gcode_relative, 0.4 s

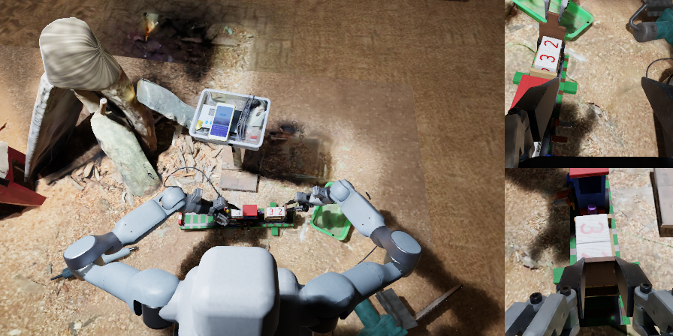R 412 -186 207, -5 70 -71, 100 2 -5, 26. L 334 40 316, -8 -86 -51, -95 -10 31, 71. Camera 25 -30 1568, 40 1 -92, 3 -100 0

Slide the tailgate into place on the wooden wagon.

T1 G91 G1 X-1.9 Y-0.1 Z-2.2 A-0.1 B-1.1 C0.0 S0.0
T2 G91 G1 X0.0 Y0.0 Z0.0 A0.0 B0.0 C0.0 S71.7
